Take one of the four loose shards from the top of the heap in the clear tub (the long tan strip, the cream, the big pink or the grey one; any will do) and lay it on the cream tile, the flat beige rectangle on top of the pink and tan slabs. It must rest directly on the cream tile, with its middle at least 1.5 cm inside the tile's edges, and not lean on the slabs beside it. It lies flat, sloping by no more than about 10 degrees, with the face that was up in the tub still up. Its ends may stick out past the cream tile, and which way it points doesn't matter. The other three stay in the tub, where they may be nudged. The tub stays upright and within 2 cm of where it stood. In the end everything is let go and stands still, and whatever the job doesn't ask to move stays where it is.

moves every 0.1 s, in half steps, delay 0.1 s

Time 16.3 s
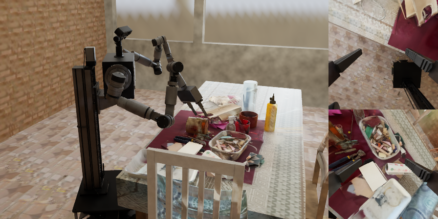C520 R554661664553585503547474416092e507656632 L526659857529596504505502400092e488638893 E477540

B518500512
B513500508
B508500505
hold
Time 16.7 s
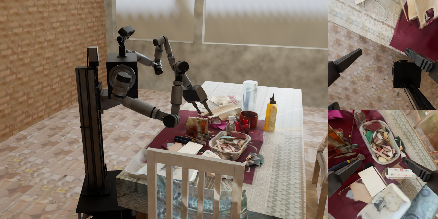C520 R561661668553585504549474417092e515656634 L528659860529596505508502400092e490638895 E477540

hold
hold
hold
R503500501e501500502
R507500502501498502500e501500504
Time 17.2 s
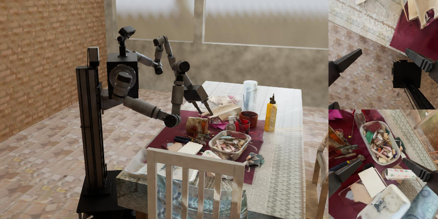C520 R562661668553585504549474417092e516656635 L528659860529596505508502400092e490638895 E477540

R515500501499494503500e502500508
R523502501497492503500e502500512
R530504501497490505500e503500516
R536508501496486508500e504500520
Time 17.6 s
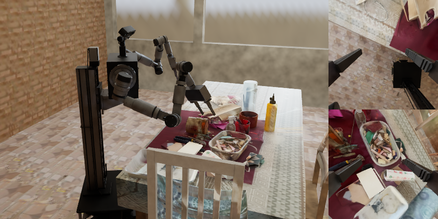C520 R566661669550586505554474420092e516656637 L528659860529596505508502400092e490638895 E477540

R540514502497484509500e505500522
R540520500495482510500e505500523
R541526497493480511500e506500525
R541534497491478511500e505500528
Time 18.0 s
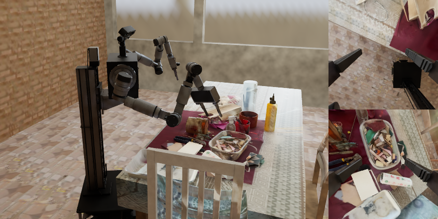C520 R573664669545589508564475427092e517656640 L528659860529596505508502400092e490638895 E477540

R537542499490474514500e505500530
R533548498488472516500e505498530
R529554497488472516500e503500530
R522560497488470516500e503500529
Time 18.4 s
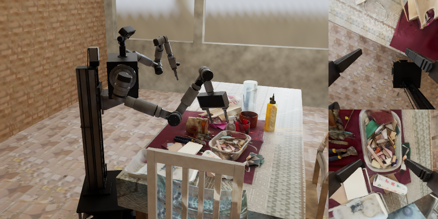C520 R582674668532594508581478445092e518656647 L528659860529596505508502400092e490638895 E477540

R515566500488468516500e501500529
R508568499489466518500e501500529
R502566499489466518500e503498529
R496562501489468518500e502498525
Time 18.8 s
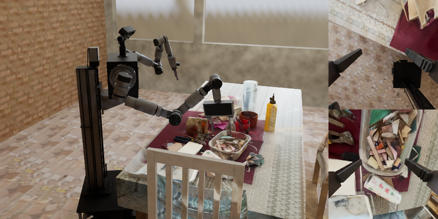C520 R584686667520598506593484466092e519656652 L528659860529596505508502400092e490638895 E477540

R492560502490468516500e501498523
R490554503492470515500e500500521
R489544504493474513500e502498518
R489536504495478510500e500498515
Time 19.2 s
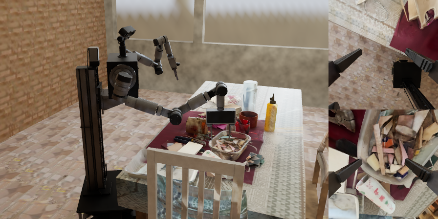C520 R583700667505600502600495492092e519656657 L528659860529596505508502400092e490638895 E477540

R490526503496484508500e501498510
R494514502497492505500e502496506
R498506501e501496504
hold
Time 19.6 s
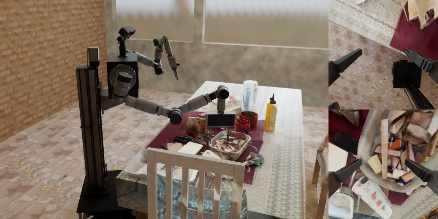C520 R581705668500600500600500501092e519656659 L528659860529596505508502400092e490638895 E477540

hold
hold
hold
R502502499500500500460
R502504499500500500460
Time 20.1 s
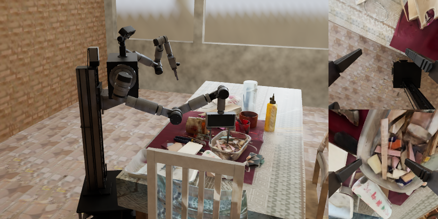C520 R581705668500600500600500502087e519656659 L528659860529596505508502400092e490638895 E477540

R502506499500498500460
R501506497500498500467
R499506498500500500480
R502506499500500500492
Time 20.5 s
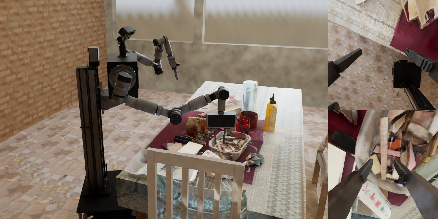C520 R582706667500600500600500502041e519656659 L528659860529596505508502400092e490638895 E477540

R502506499
R502506499
R502506499
R501506497
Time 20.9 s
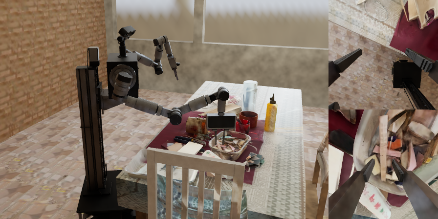C520 R582707667500600500600500502037e519657660 L528659860529596505508502400092e490638895 E477540

R501506497e499500511
R500506500e500500513
R499506503
R500506500
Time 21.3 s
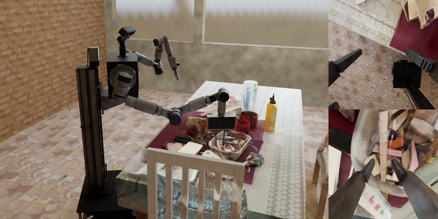C520 R582708667500600500600500502036e518657661 L528659860529596505508502400092e490638895 E477540

R500506500
R500506500
R500506500
R500506500
